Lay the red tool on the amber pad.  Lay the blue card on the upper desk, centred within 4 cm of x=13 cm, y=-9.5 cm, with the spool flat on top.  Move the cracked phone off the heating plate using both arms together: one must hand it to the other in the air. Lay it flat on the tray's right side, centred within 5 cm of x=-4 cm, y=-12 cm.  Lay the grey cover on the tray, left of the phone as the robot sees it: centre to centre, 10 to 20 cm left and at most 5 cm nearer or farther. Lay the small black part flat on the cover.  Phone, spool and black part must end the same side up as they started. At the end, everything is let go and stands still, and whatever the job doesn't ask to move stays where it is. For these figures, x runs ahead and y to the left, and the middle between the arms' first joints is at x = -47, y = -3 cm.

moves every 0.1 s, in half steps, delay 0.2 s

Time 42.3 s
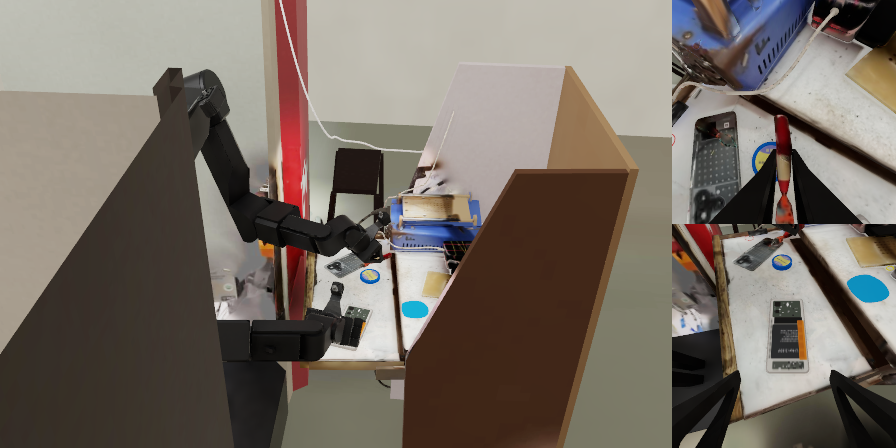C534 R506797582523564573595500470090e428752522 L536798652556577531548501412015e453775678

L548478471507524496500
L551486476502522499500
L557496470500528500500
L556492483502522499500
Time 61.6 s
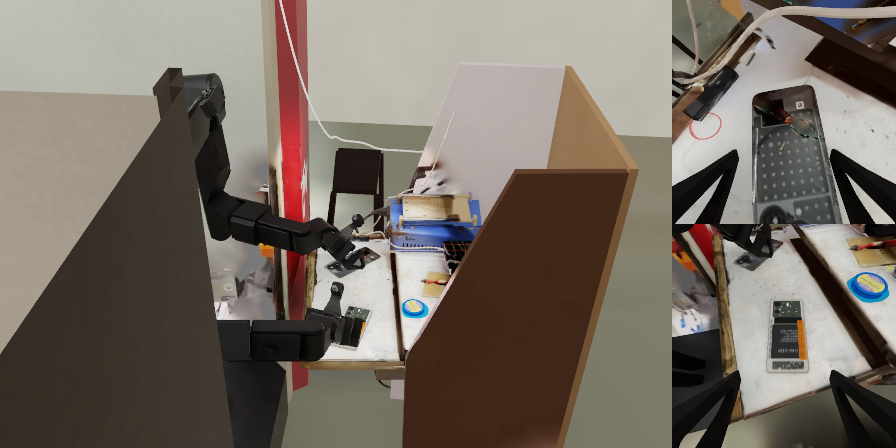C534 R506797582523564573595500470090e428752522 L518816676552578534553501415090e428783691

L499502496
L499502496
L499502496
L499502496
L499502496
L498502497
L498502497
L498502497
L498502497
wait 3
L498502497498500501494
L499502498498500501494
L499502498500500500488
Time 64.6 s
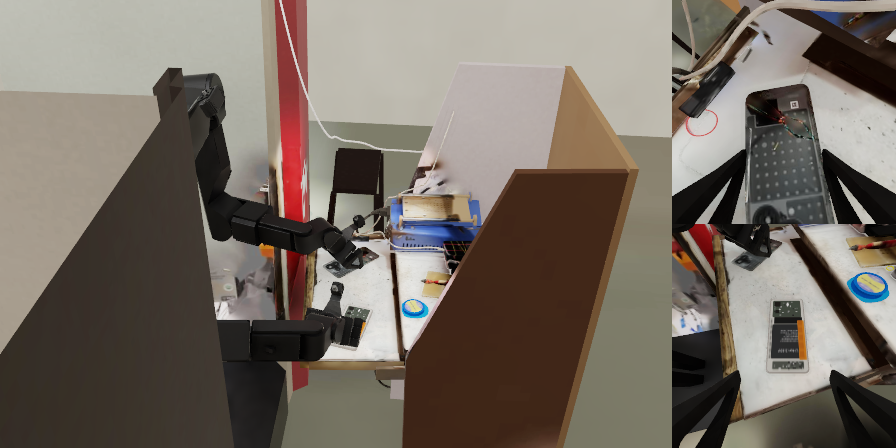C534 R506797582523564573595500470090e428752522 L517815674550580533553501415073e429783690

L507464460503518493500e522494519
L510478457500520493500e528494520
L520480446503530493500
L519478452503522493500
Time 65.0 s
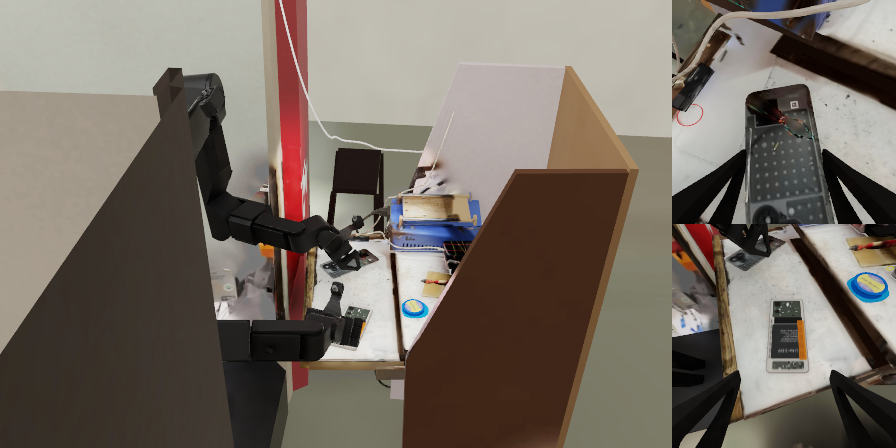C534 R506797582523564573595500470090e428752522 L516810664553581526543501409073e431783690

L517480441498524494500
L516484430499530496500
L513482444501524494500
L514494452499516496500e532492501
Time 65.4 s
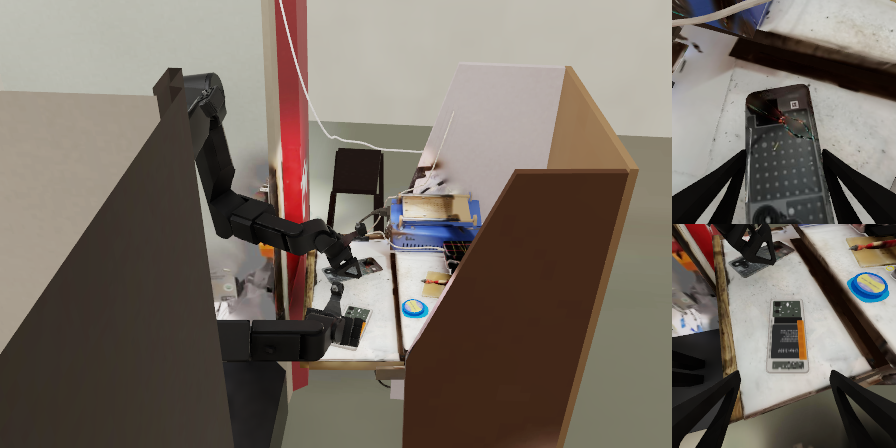C534 R506797582523564573595500470090e428752522 L518809654558580516525501403073e434782692

L512506449501516497500e531492496
L513516461504512495500
L510528482
L503528491
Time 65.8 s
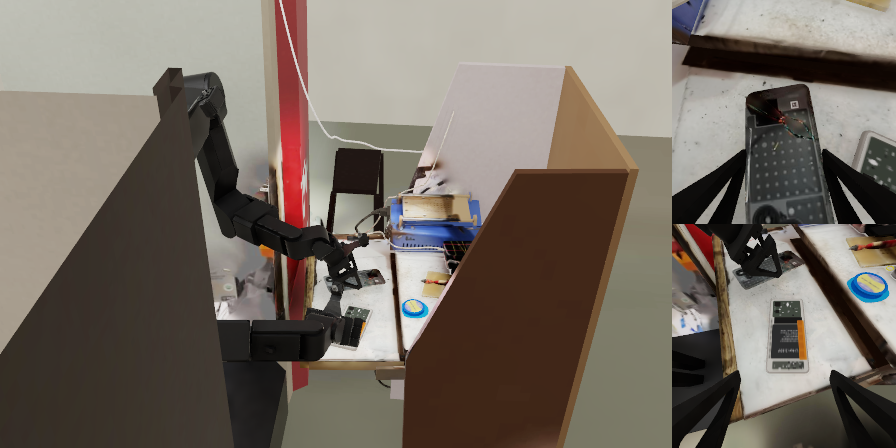C534 R506797582523564573595500470090e428752522 L520810643561579507512500401073e438781690

L500520488
L499508491e506498498
L500500493e510498501
L503494493
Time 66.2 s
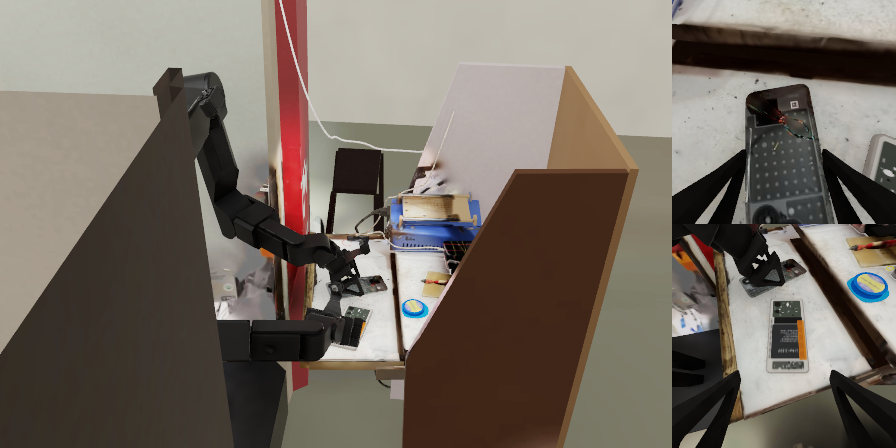C534 R506797582523564573595500470090e428752522 L521815643561579508512501401073e438781690

L508490497
L506490498501500497518
L508490497501500497518
L506492498501500497513
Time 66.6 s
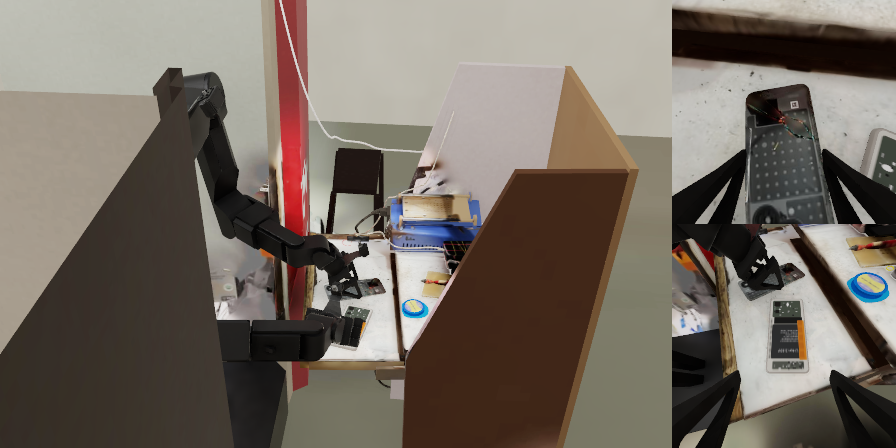C534 R506797582523564573595500470090e428752522 L520816642560579507511500401075e439781689

L503496501
hold
hold
hold
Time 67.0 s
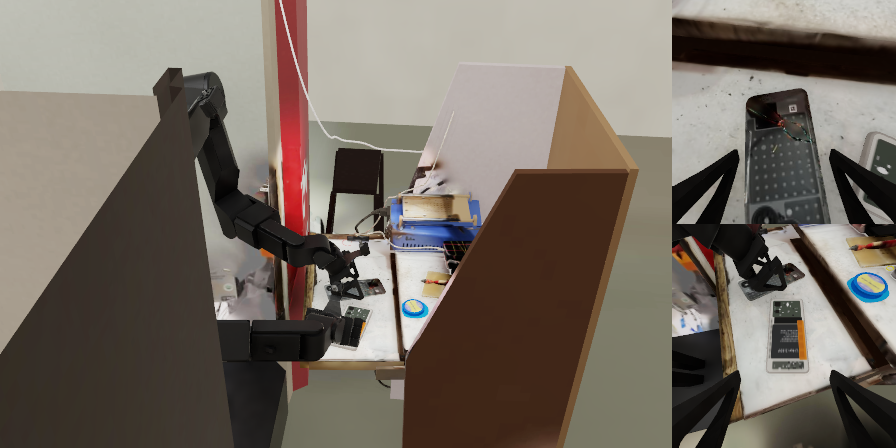C534 R506797582523564573595500470090e428752522 L521815641561579507511500401089e439781689

L497478499
L492458498
L492442495498502497494
L496438501497502495494
L499460506498500497488
L503482505499500496488
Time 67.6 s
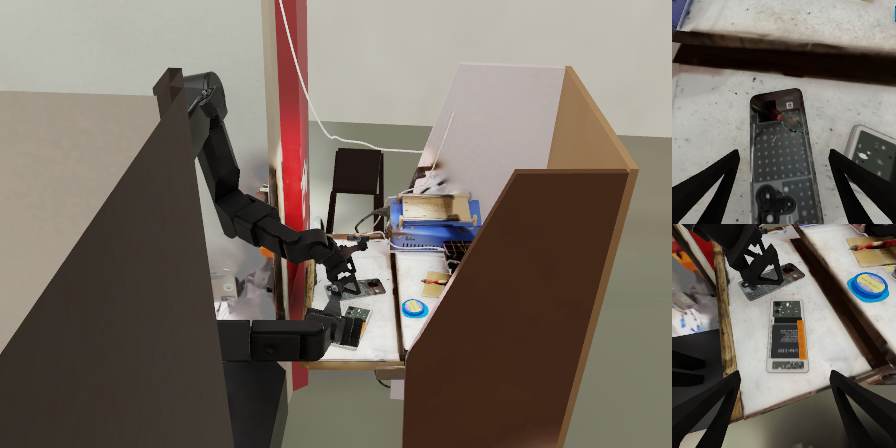C534 R506797582523564573595500470090e428752522 L518808640560580507511501401086e440780690

L503494505501500497488
L502498506500500500488e509496511
L502498506500500500488e509496511
L504496507502502499488
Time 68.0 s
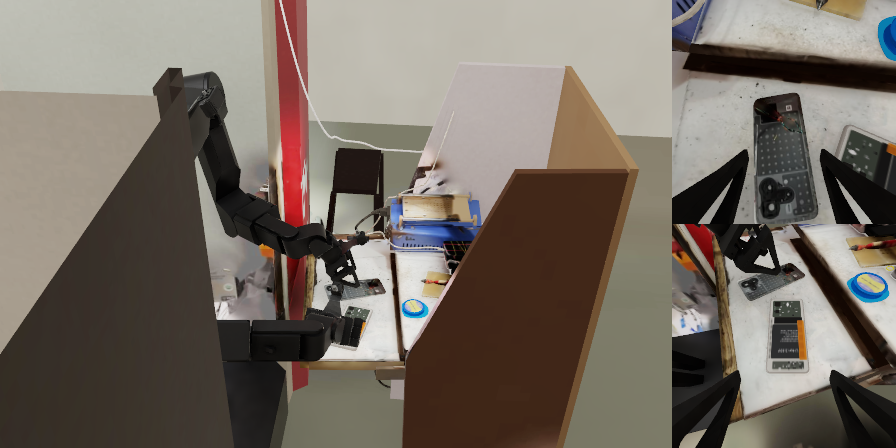C534 R506797582523564573595500470090e428752522 L518805640561579507511500401068e441780690

L501498504500500500488
L498500501500500500488
L500500500500500500488
L500500500500500500491
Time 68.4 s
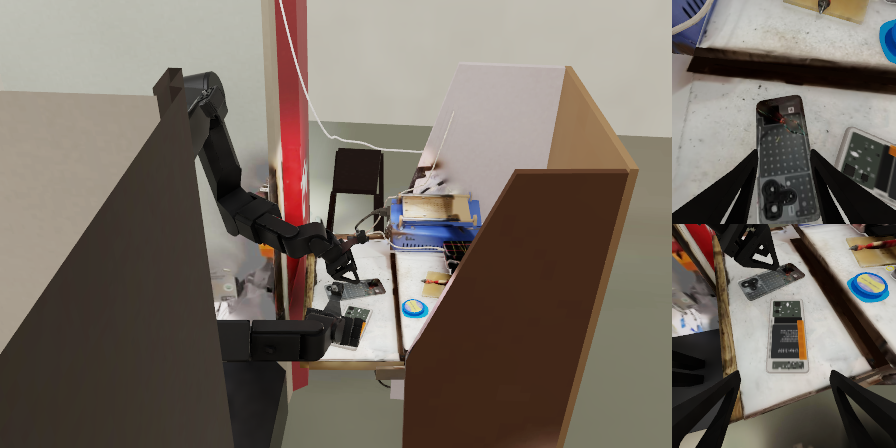C534 R506797582523564573595500470090e428752522 L518805641561579507511500401049e442780692

hold
hold
hold
hold
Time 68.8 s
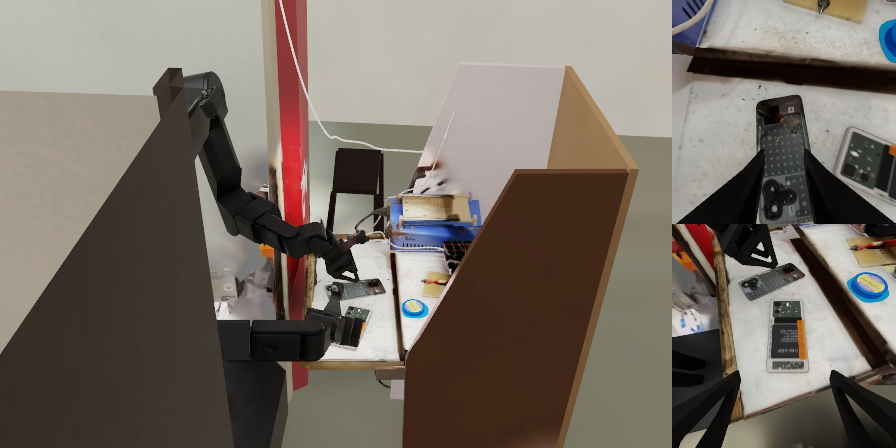C534 R506797582523564573595500470090e428752522 L518805641561579507511501401038e441780692

L502500503e496502501
L505500516497500499500e485504503
L510502534496498498500e468510506
L511508557494494499500e451514508
L502520575496494501500e431518512
L499520594493492497500e421518511
L496518608494490494500e416516510
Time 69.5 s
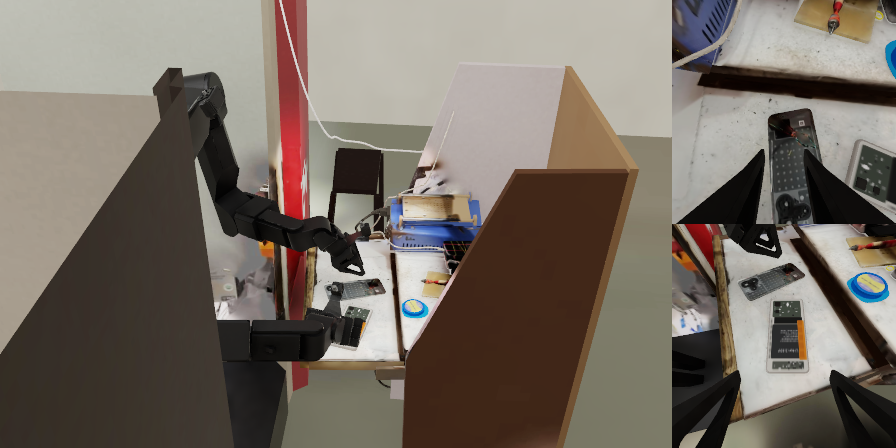C534 R506797582523564573595500470090e428752522 L523803648564577505510499401038e437781693

L488518620497488495500e412512508
L479518629499488496500e410508504
L470516630500488493500e410504501
L461516626503488493500e415502501
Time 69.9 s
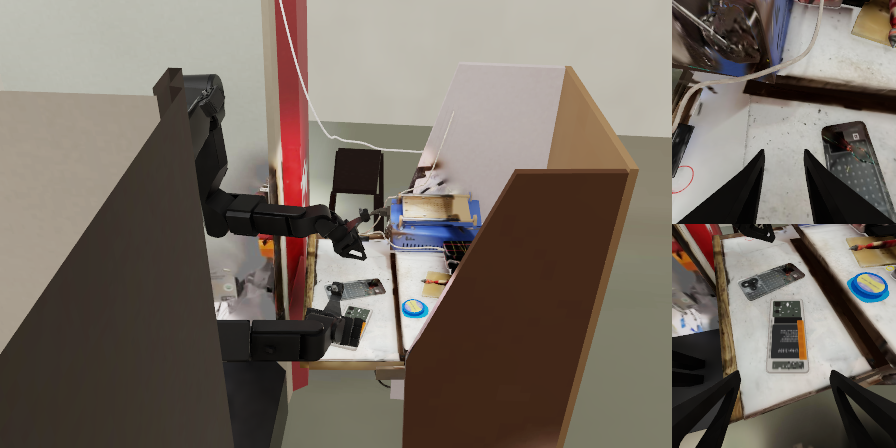C534 R506797582523564573595500470090e428752522 L524805669568573506513497401038e422784696

L455514613504490495500e421498497
L455512596504492495500e432496494
L459510572503492498500e447496492
L467512541e463498491
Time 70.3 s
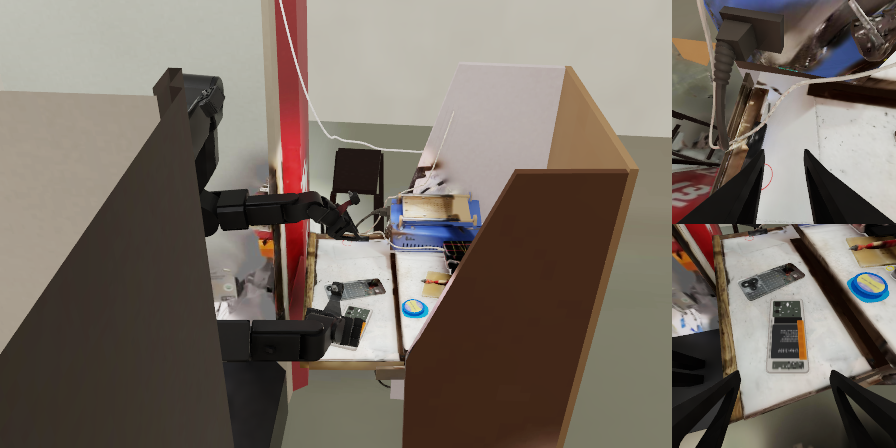C534 R506797582523564573595500470090e428752522 L519806693573568512516500401038e409784698

L479510511e479498490
L486510497
L486514493
L486514493
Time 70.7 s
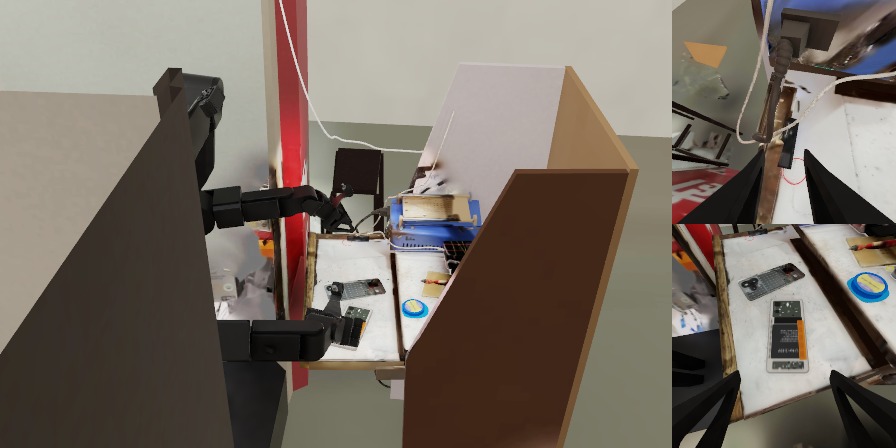C534 R506797582523564573595500470090e428752522 L516805702573566515519501402038e404783698

L486514493
L488512496
L493506500
L497504499
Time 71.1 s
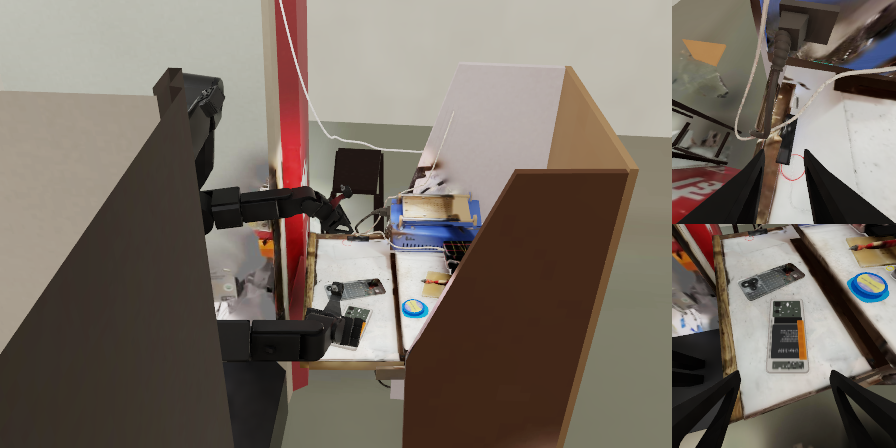C534 R506797582523564573595500470090e428752522 L515806701573567515519501402038e403783697

hold
hold
hold
hold
L506514501500498500500
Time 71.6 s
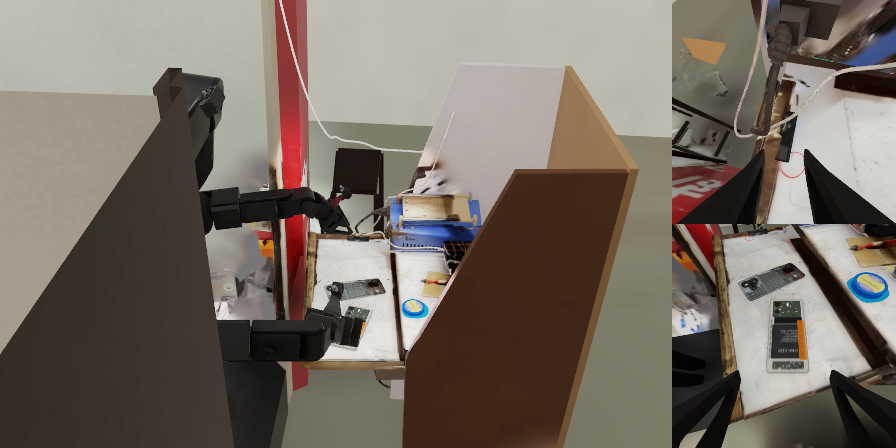C534 R506797582523564573595500470090e428752522 L515807701573567515519500402038e402783697

L511524502500494500500
L513532501499492503500
L514526500
L521514499e523500516
L518510502e520500523
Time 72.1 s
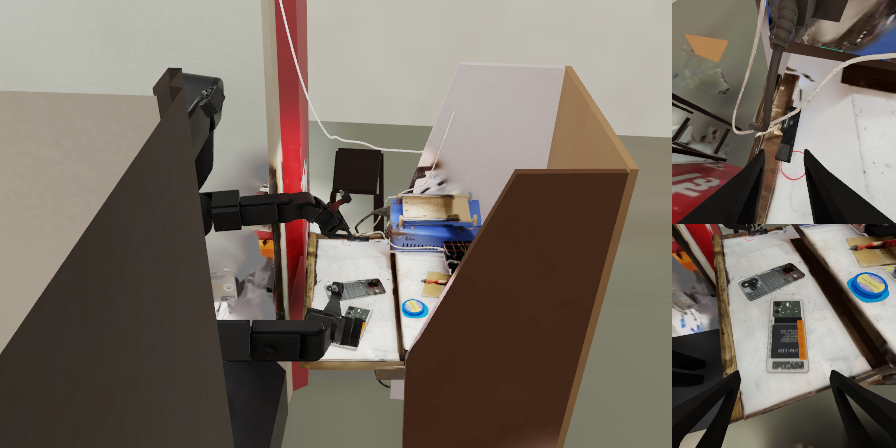C534 R506797582523564573595500470090e428752522 L515811701572568517522500402038e402784695

L518514498
L518510510503500498500
L519510507
L516506506
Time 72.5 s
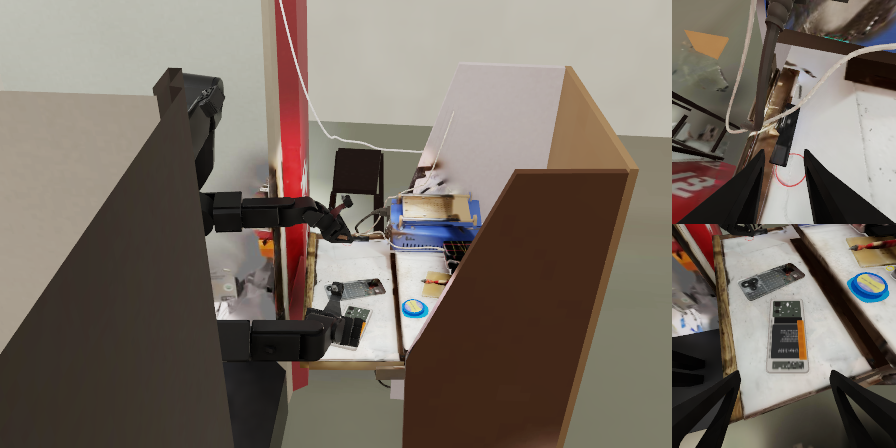C534 R506797582523564573595500470090e428752522 L516814700572568517524500403038e404784696

L513502506e517498522
L513498506e517498522
L513498506
L512498507
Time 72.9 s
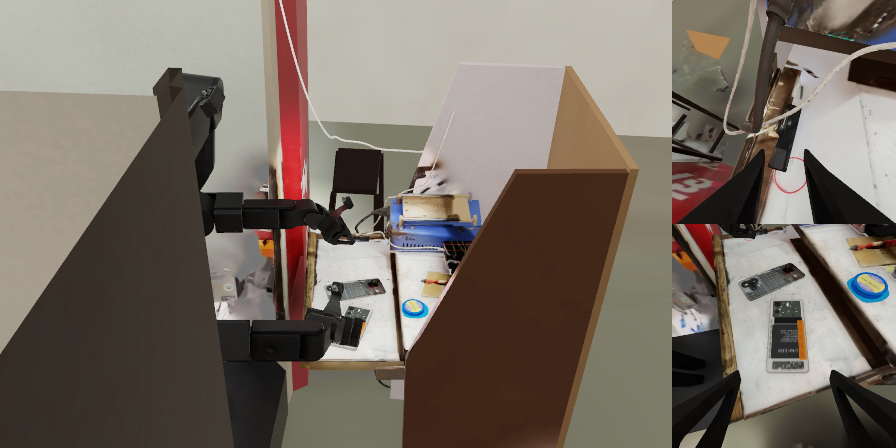C534 R506797582523564573595500470090e428752522 L516815700572567518525499403038e404784697

L512498507
L510498508
L506498506
L504498502
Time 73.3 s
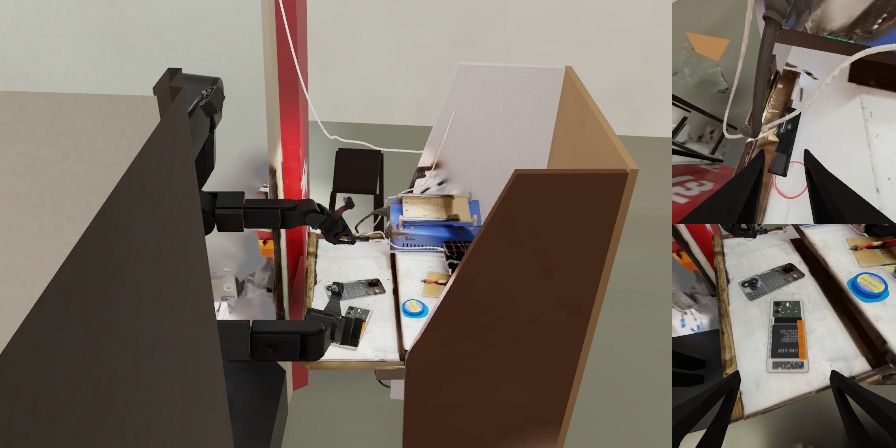C534 R506797582523564573595500470090e428752522 L517815701572567518524500403038e405784698

hold
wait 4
L500498500500498500494
L500500500500498500494
L501500497500500500488
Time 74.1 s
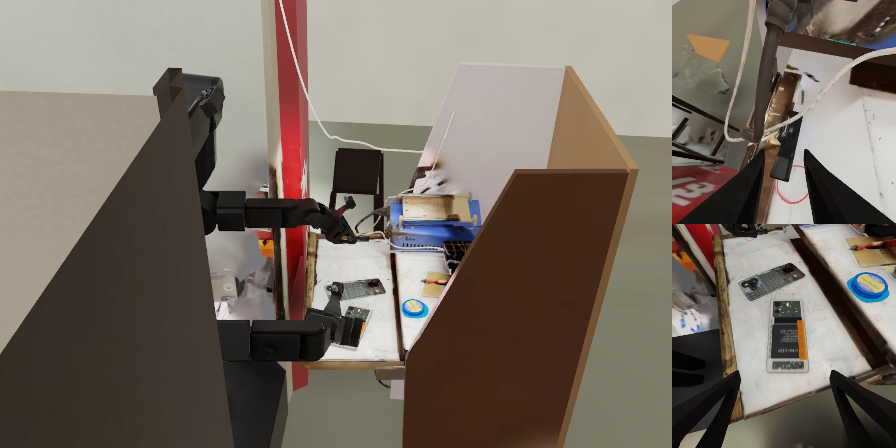C534 R506797582523564573595500470090e428752522 L518815701572567518524500403037e406784699

L501500497500500500488
L499500498500500500488
L499500498498500501488
L499500498500500500489
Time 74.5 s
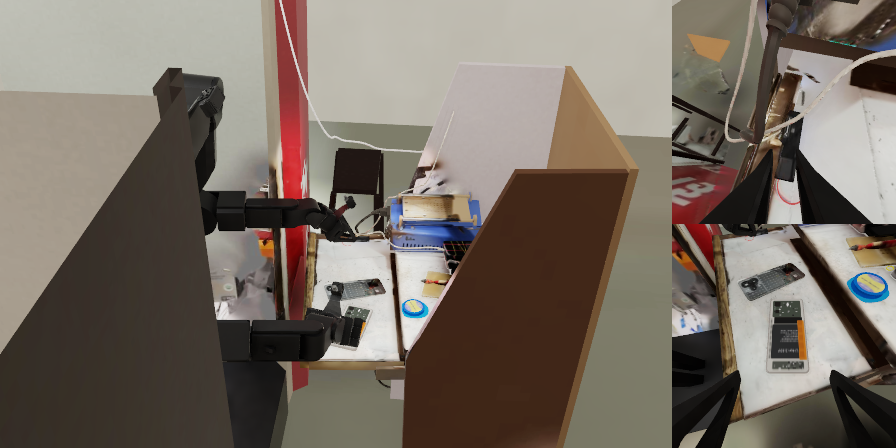C534 R506797582523564573595500470090e428752522 L518815701572566518524500403020e406784699

L500500500500500500492
L499500498498500501492
L499500498500500500495
L500498500500500500504
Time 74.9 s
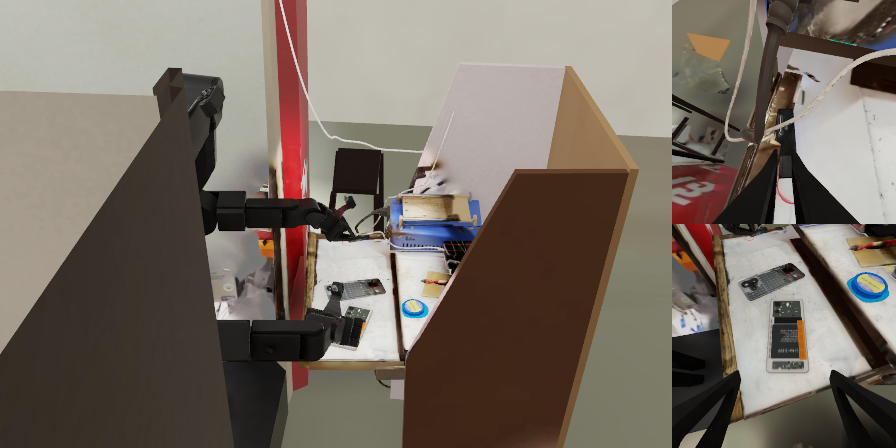C534 R506797582523564573595500470090e428752522 L518815701572567518524500403013e406784699

hold
hold
hold
hold
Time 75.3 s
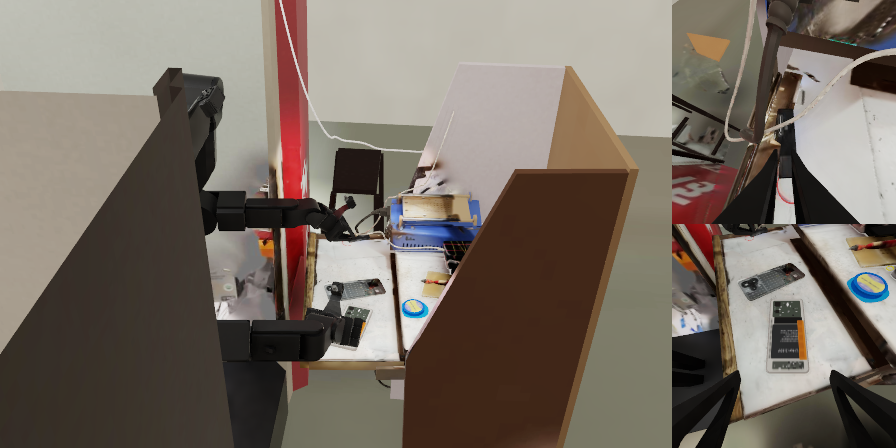C534 R506797582523564573595500470090e428752522 L518815701572567518524500403013e406784698

L488494486
L476488470
L472478446
L467478424497504499500
L476482434496506501500e485500491
L487482439e497500499
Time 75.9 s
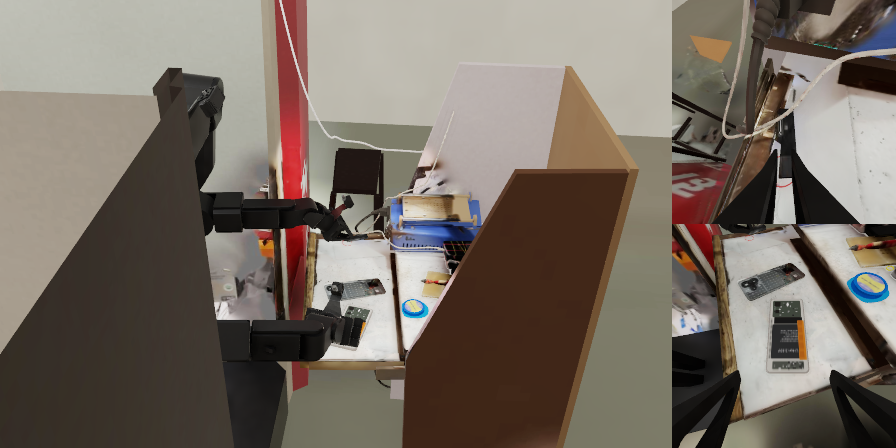C534 R506797582523564573595500470090e428752522 L516812696572567519524502403013e405784696

L493482438502508499500
L494480437503508498500
L495484427499506498500
L496490414496506501500e516502477
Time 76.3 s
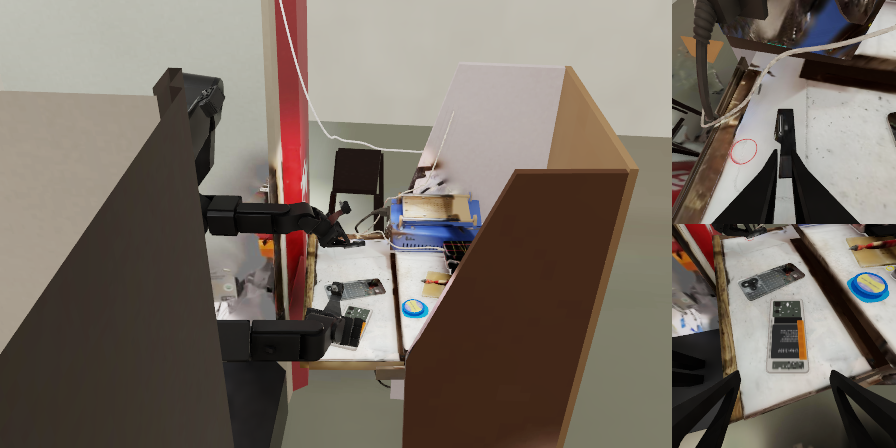C534 R506797582523564573595500470090e428752522 L514809684573567517521502402013e404784693

L497494416496506501500e523502487
L507492419499508498500
L506496425502506499500
L501502418498506501500e528502477
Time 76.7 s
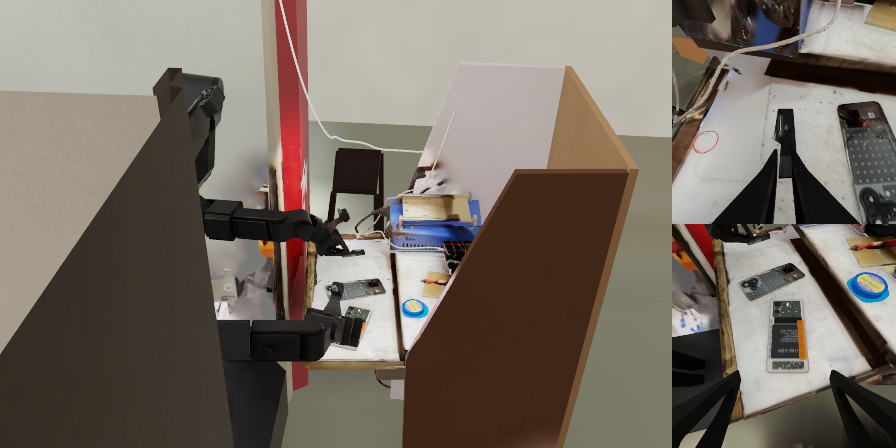C534 R506797582523564573595500470090e428752522 L513806669574566513518500402013e407784689

L500502412497508502500e535500484
L505498416501510502500
L502500434501506502500
L500514433e529498486
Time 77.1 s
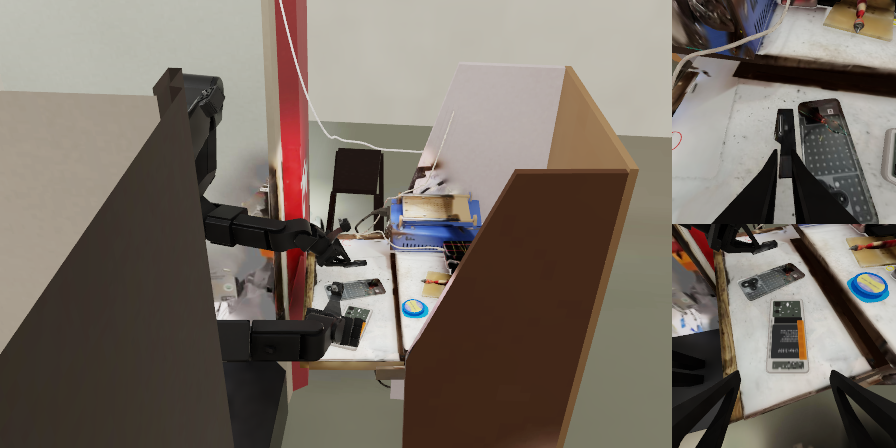C534 R506797582523564573595500470090e428752522 L514805655574566511514501401013e412785684

L500524438498504501500e534498494
L502534456503508501500
L498540487
L495538496e516500518
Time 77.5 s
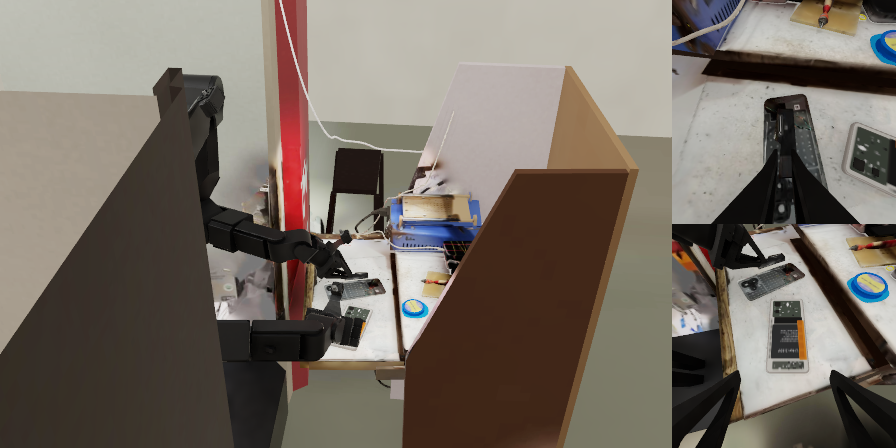C534 R506797582523564573595500470090e428752522 L515806643575566508511499401013e417784681

L494532499e524500525
L503514501504504499500
L501510509
L501506504
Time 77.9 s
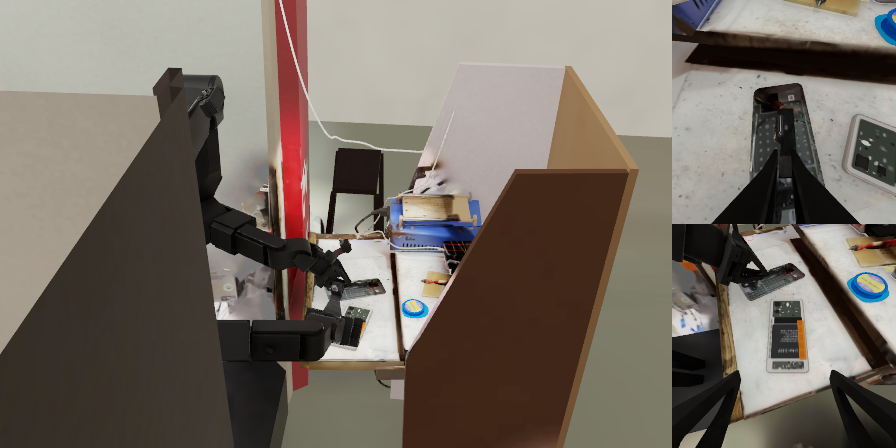C534 R506797582523564573595500470090e428752522 L514812641574567508511499401013e420784683

L501504504
L501504504503500501518
L501504504502500499518
L501504504502502499513
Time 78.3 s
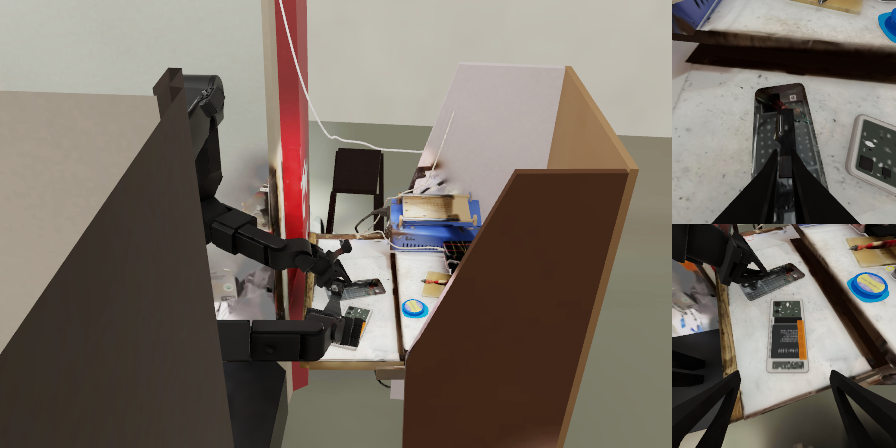C534 R506797582523564573595500470090e428752522 L514812641574567508511499401015e421784683

L499504506
L498504504
L499502498
hold
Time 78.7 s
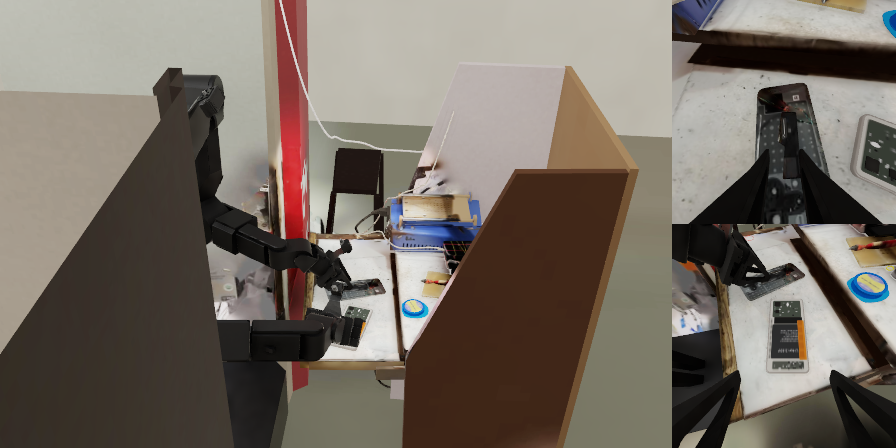C534 R506797582523564573595500470090e428752522 L514813642574567509511500401029e421784684

L493486497
L488468496
L484440498501500497540
L482424498498498497540e513500520
L483432499497500495540e516498525
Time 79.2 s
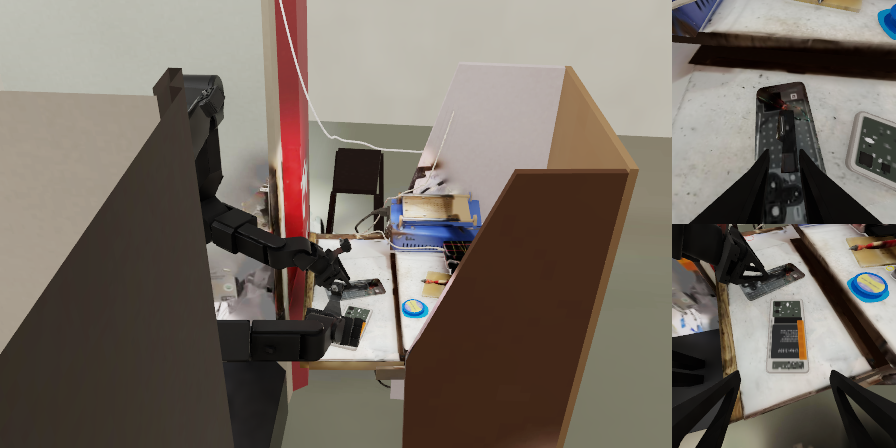C534 R506797582523564573595500470090e428752522 L513810641573568509511502401036e421784684

L494440502500504493528
L504456502498500494516
L506472498498500494506
L504486499
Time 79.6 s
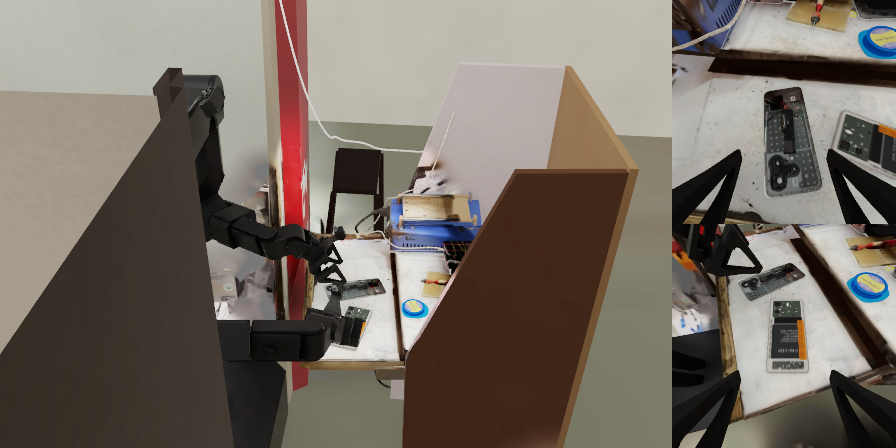C534 R506797582523564573595500470090e428752522 L509801641572569509511501401086e422784687

L503488501
L504488502
L504488499
L503492501
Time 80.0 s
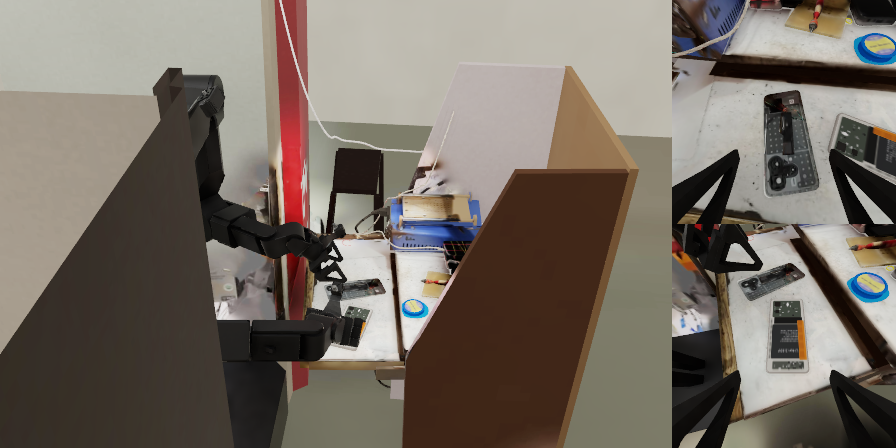C534 R506797582523564573595500470090e428752522 L509799641573568508511501401088e423784687

L503494501
L503496501
hold
hold
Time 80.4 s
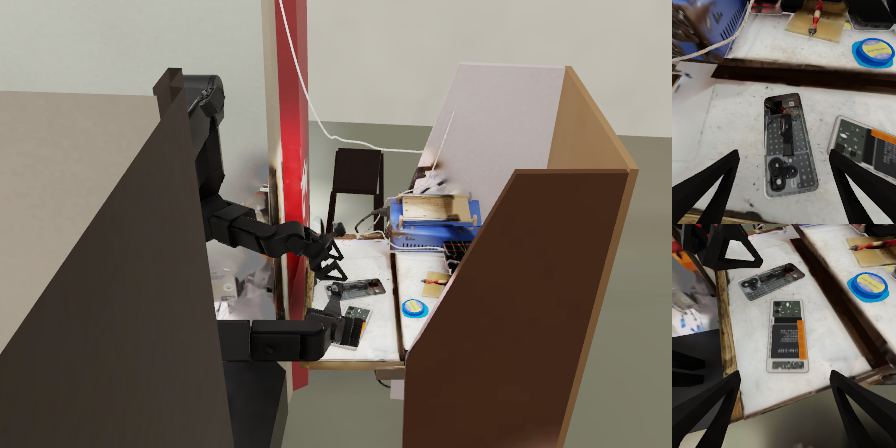C534 R506797582523564573595500470090e428752522 L510798641573567508511501401088e423784687

hold
hold
hold
hold
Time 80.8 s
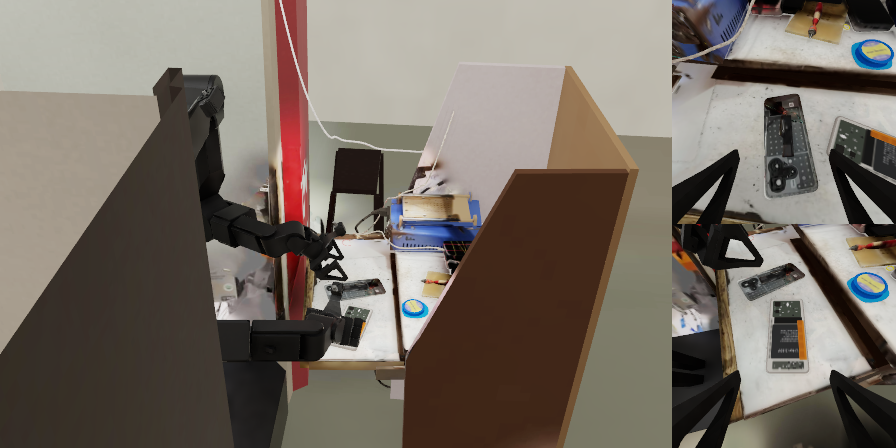C534 R506797582523564573595500470090e428752522 L510798641574567508511501401088e423784687

hold
hold
hold
hold
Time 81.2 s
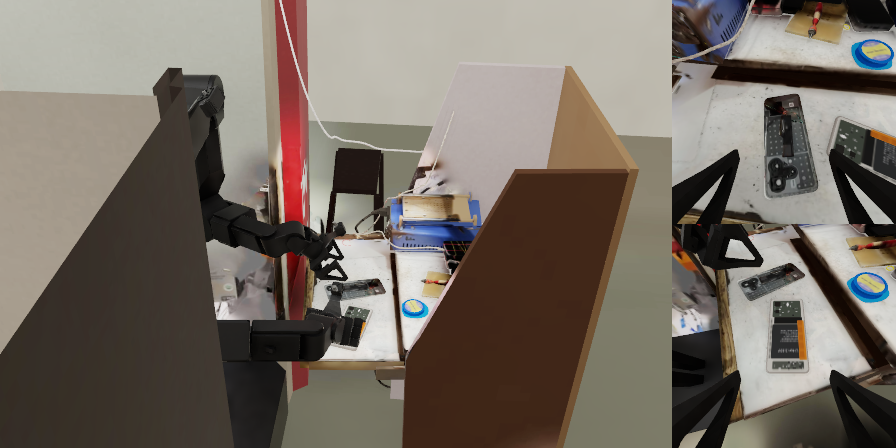C534 R506797582523564573595500470090e428752522 L510798641574567508511501401088e423784687

hold
hold
hold
hold
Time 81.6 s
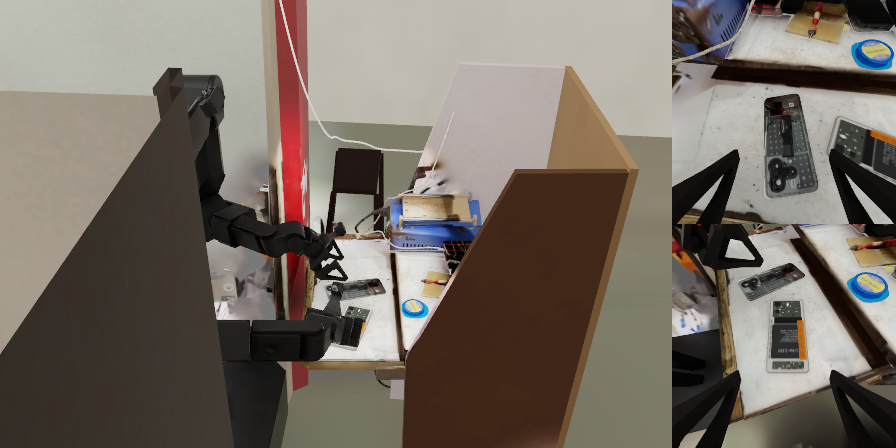C534 R506797582523564573595500470090e428752522 L510798641574567508511501401088e423784687

done
